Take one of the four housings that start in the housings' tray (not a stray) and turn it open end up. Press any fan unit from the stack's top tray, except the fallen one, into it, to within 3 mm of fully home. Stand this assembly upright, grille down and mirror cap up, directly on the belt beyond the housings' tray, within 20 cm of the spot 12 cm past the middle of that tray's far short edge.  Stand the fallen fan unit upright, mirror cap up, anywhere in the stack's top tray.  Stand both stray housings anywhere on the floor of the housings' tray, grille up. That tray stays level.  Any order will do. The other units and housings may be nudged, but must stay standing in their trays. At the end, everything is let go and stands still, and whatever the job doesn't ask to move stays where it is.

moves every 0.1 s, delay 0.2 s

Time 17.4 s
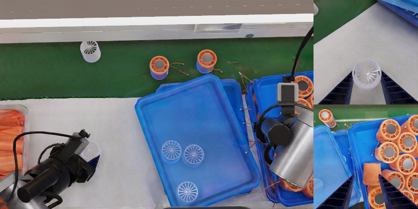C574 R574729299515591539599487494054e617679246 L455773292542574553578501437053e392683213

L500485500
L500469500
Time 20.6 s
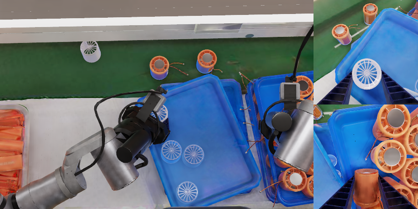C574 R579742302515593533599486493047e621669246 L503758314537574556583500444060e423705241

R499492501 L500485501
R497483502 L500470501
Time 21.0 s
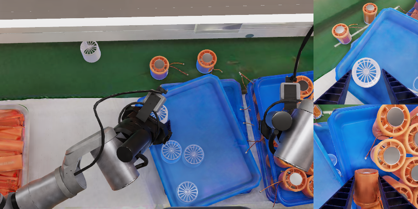C574 R579741301515594532599486493047e621668247 L502755314537575555583500445067e422705242

R491472504 L463481540502494500506e490490506
R492478503 L458492544502493500500e492492503
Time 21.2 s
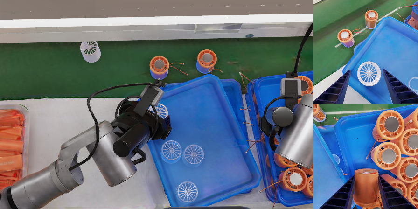C574 R577735302515594532599487493047e620665249 L500748317536574556584500446074e421702245

R495488502 L453499546502490500500
R497495502e500488504 L454502546502490500500
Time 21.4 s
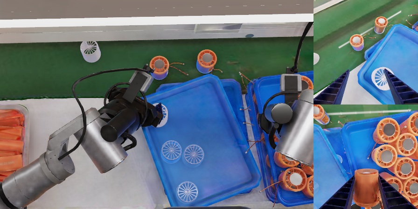C574 R575729303516593532599486493047e619663251 L490745328534573559587500451077e419700246

Re501487503 L454506546502488500500
L454511545502486500500
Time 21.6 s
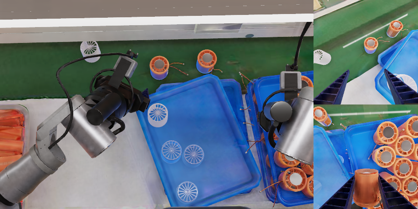C574 R575729303515593533599486493047e619662252 L484746334530573562589500455077e418698247

L456516543503483499500
L457519543503482499500e521508508
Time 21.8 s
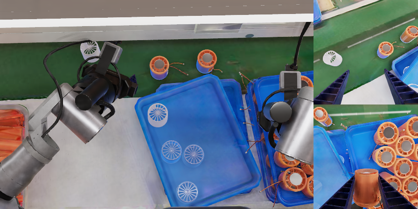C574 R575728303515593533599486493047e619659252 L475747344525572565593501463077e418697248

L459523541503481499500e527507512
Re500490502 L459523541503480499500
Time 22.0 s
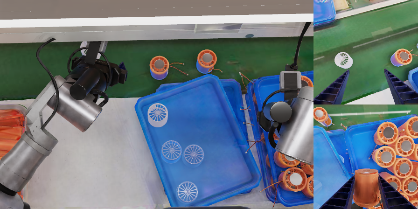C574 R575728303515593533599486493047e619659252 L466751353517570569597501475077e421698250

Re500489502 L467520531502485500500
L474514524501489500500
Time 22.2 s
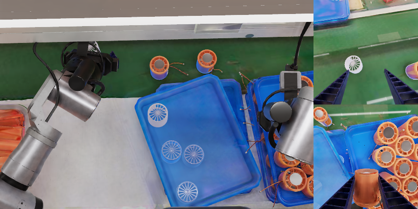C574 R574728303515593533599487493047e619659252 L458755362508568573599501489077e427700252

L486507513501494500500
L496501505
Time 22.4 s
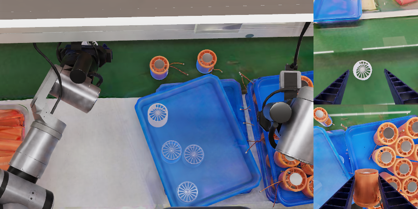C574 R575728303515593533599486493047e619657252 L452759368501567574600501498077e431699255

hold
hold
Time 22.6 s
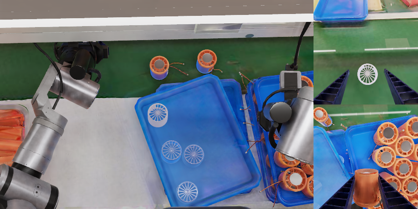C574 R575728303515593533599486493047e619657252 L450760370498567575600501502077e433698257

hold
hold
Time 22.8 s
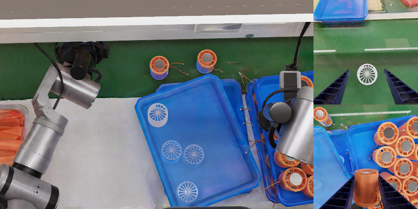C574 R575728303515593533599486493047e619657252 L450760370498567575600501502077e433698257

hold
hold
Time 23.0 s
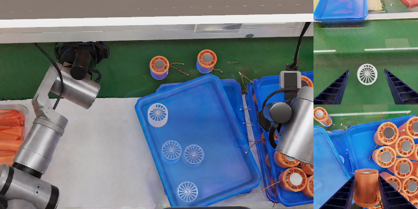C574 R575728303515593533599486493047e619657252 L450760370498567575600501502077e433698257

R500498499495494495490 L500511501
R501495499490488490490 L500522501
R499494503488480487490 L500531499
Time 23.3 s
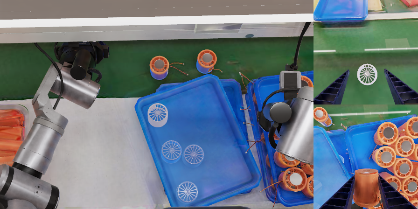C574 R575728303516594532599485495047e619657253 L450761370498566575600500502077e434698257

R500494504487475485490 L500533500
R500497506489473485490e480487520 L499525500
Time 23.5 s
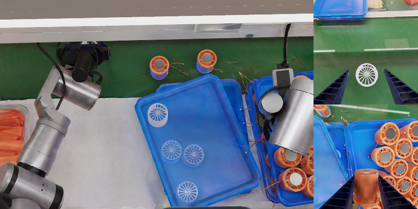C574 R575727303520594526597477508047e615657257 L450766370498566575600500502077e436699258

R500499509492471487490e485483515 L498517499
R502500509493470487490 L498507500499500500460
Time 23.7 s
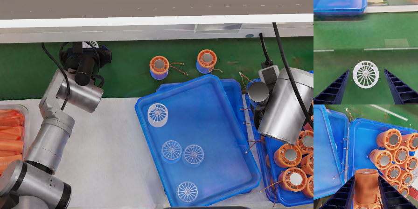C574 R575726304527594521588467534047e611655263 L450773370498566575600500502077e440698260

R501501508493470487490 L500503499499500500460
R500501509491471486490 L499500500500500500473
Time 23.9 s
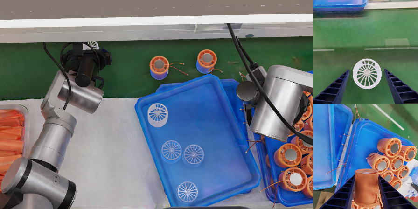C574 R575726306530593523575462555047e608653265 L450775370498567574600500502065e442698260

R500500509490471485490e483488512 L499500500500500500486
R501500511489474483490e475486516 L500500500500500500486
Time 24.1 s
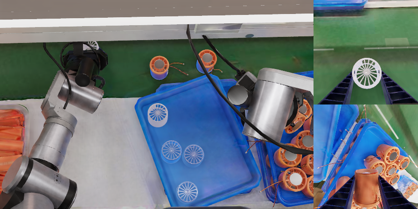C574 R576726307533591523561460568047e606652267 L450775370498567574600500502053e442698261

R502499513488476480490 L499500500500500500486
R502500514485480477490 L499484500
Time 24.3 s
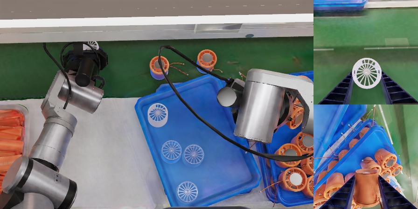C574 R576726309538589524541461582047e602651270 L450775370499567574600500502053e442698261

R502500514484484475490 L499468500
R502499515484487474490e443500518 L502461501
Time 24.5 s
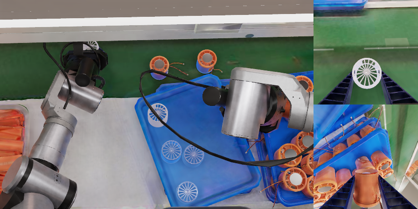C574 R576726311548585522520465591047e595650274 L450774370498567574600500502053e441698260

R503499516484489473490e438500514 L503464501
R504502518486490473490 L502480500
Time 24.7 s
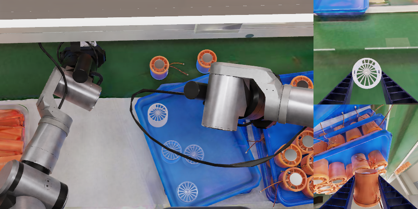C574 R576726314560578518504475597047e585651278 L449767370498567574600500502053e437698259

R504509515487491474490 L501493500
R503520508492495484490 L500502499
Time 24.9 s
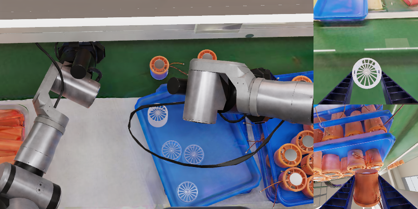C574 R577727317572568515492488599047e572652281 L450761371498567574600500502053e434698258

R503527503498499494490 L500501500
R503529500
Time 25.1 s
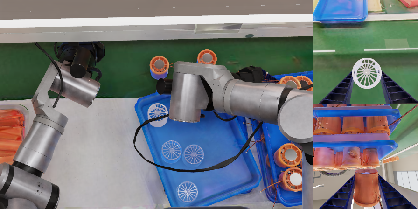C574 R577729320581557514484498599047e563657281 L450760371498567575600500502053e434698258

R501529499
R500523499
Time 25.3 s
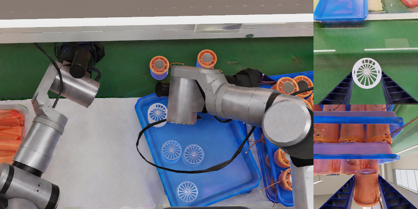C574 R578735320583555514484499599047e559662280 L449760370498567574600500502053e434698258

R500518499
R500510500500500500514
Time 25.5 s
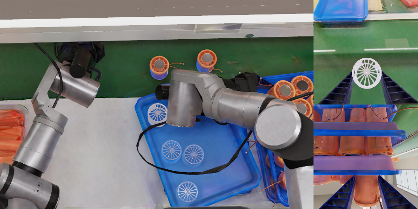C574 R578740320583554514484500599047e557666280 L450760370498567574600500502053e434698258

R501504499500500500512
R500501500500500499508
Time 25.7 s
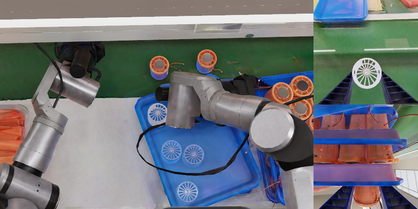C574 R578743320583554514484500599048e556669279 L450760370498567574600500502053e434698258

hold
hold
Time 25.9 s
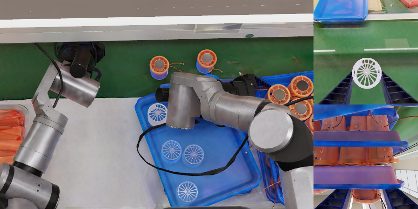C574 R578744320583554514484499599057e556669279 L450760370498567574600500502053e434698258

hold
hold
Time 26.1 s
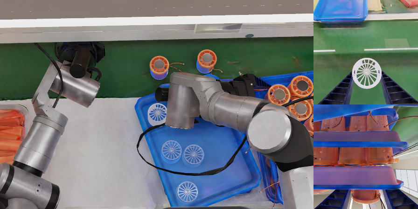C574 R578744320583554514484499599057e555670279 L450760370498567574600500502053e434698258

R491491498 L510493491
R481482496 L521487483
R473473495499499504500 L533480474500502500490
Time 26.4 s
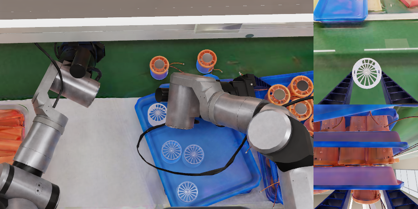C574 R577743320584553513485500599057e555669279 L451759369498567574600500503053e433699257

R474469492499499507500 L540476468
R495467489498500518500 L545474466501503500490
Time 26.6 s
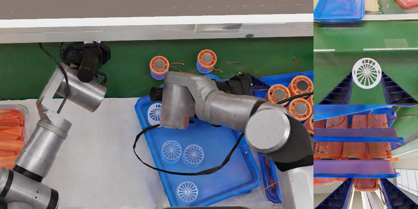C574 R573739319583554513484500599057e554666279 L456756366498567574600500503053e433700255

R512469484495500528500 L546474466
R521467483494500532500e589433488 L545477465500502500490
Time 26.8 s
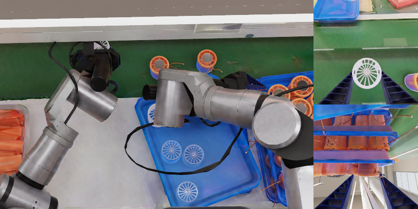C574 R570733317578561512484500599057e559659280 L464751359499567574600500501053e432703252

R517470482494498532500e583441471 L546478465
R516474487497499525500 L547483464500503500490
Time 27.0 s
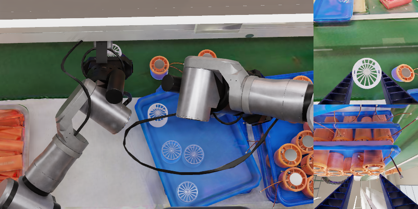C574 R574727313564577509486501599057e576647280 L472746352500567574600500500053e434705250

R512481489498500519500 L548486463500503500490
R504490494499500510500 L548492462
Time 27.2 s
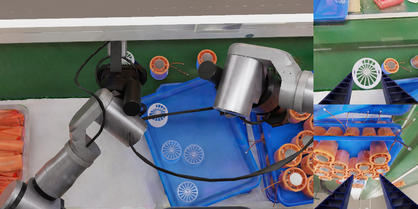C574 R579720309542590506485501599057e594635272 L484741343501567575600500499053e438707249

R501496499 L549495462500502500490
R497500500 L548499462500503500490
